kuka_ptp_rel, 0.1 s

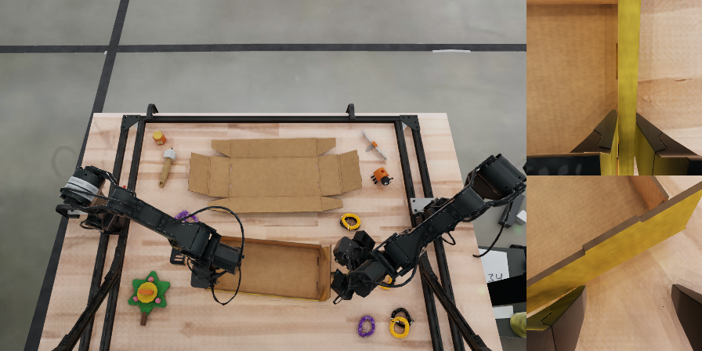R joints 36 90 35 -13 23 65, -122 -183 31, 11 53 -84, 84 -50 -21, 59. L joints -19 107 62 -44 1 75, -109 168 24, -1 -1 -100, 9 100 -1, 8. Camera -301 6 1047, 41 1 -91, 0 -100 -1

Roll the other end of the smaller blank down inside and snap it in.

R: PTP_REL {A1 -0.23, A2 0.41, A3 0.87, A4 -1.04, A5 -0.34, A6 2.67}
R: GRIP(65.0)
L: GRIP(0.0)
